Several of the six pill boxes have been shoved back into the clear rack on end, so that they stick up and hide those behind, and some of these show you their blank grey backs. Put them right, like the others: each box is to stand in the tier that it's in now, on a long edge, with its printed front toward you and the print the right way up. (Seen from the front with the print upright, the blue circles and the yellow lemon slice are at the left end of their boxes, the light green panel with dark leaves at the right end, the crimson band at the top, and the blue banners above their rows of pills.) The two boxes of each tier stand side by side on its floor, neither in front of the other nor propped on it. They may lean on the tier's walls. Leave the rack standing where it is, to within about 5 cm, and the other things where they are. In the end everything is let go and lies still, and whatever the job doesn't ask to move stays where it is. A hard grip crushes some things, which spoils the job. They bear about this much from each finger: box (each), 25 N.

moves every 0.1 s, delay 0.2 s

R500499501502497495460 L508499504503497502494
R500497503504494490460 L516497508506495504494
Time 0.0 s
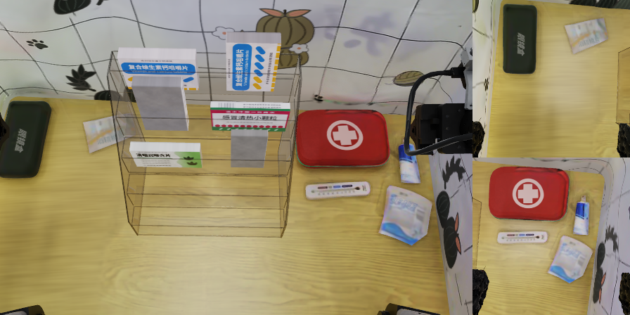C564 R580644331501589546600499502094 L402645329499589546600499503094

R498495504505491486464 L532496512509495504500
R494491505507488483484 L541491513513495504500
R492487505509486481491 L549488514517496502500
R492486505510486480500 L553488515519495500500
R491486505510485478500 L557489516521495498500
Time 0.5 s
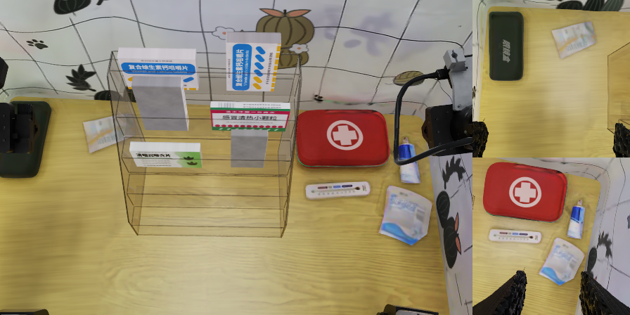C564 R577644332507588548598486513040 L417646332497586551600504499089

R491486506510485478500 L561488517523495496500
R490485507511484477500 L566492517525494496500
R490484507511484477500 L570494517526493495500
R489483507511484476500 L574495514528492494500
R488482507512485477500 L577496512530491493500
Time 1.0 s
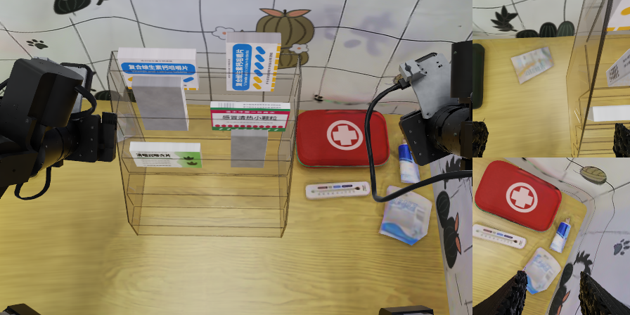C564 R570642333515581557586461532039 L447649334502574567600505492089

R488483506512486477500 L578499506531491492500
R489483505512486478500 L578499501532490491500
R489482505512487479500 L572499497532489490500
R490482505511488480500 L568500494532489489500
R490483504510490483500 L557502491529489490500
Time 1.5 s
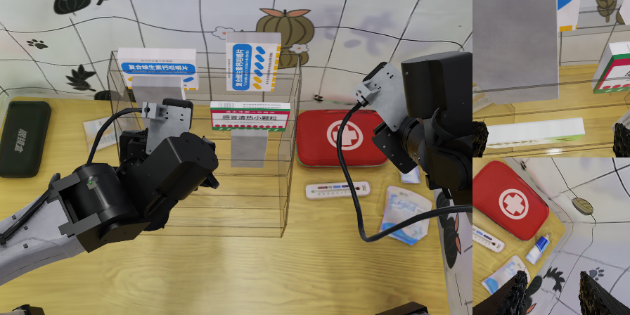C564 R562639334520571568563438546039 L483656332505551586599506491089

R490485503509491484500 L550503489527489490500
R492488502508493488500 L538502489521491492500
R493489500507494491500 L528504489516493496500
R498490501506497495500 L513499493510494497500
R500490501506499498500 L503495497507495498500
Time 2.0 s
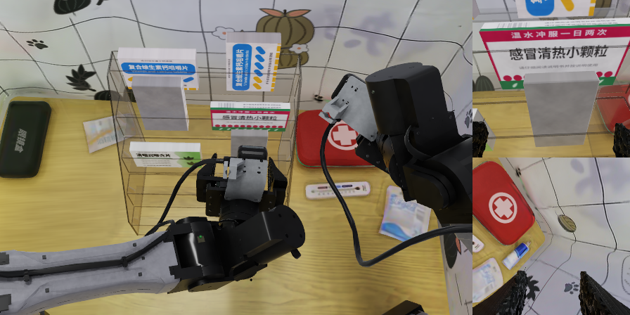C564 R557637334521564574544426551039 L505663326504527596600502495089

R502491501505500499500 L499492500505495498500
R502492500505500500500 L498492500504496499500
R501492500505500500500 L499494500503497499500
R501492500505501500500 L500495500503497499500
R501493501504501500500 L501495499503498499500
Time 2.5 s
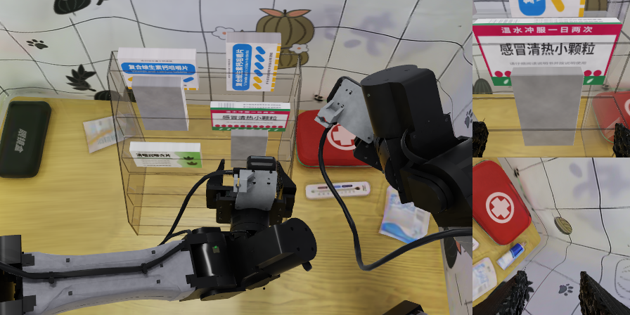C564 R556636334521562575542424551039 L506663326501523597600502498089

R501496501 L502496499
R501498501 L502496499
L501497500
L501498501
hold
